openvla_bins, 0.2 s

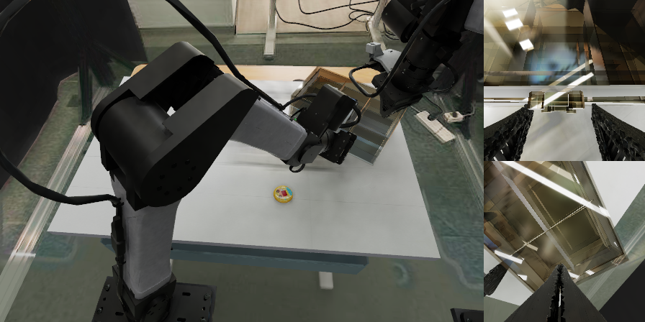R 305 -105 596, 1 48 88, 94 -30 15, 3. L 203 -57 650, 48 -13 87, 80 48 -37, 71. Camera 558, -5 -57 -82

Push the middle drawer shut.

128 128 128 127 128 128 5 119 140 125 129 129 128 191
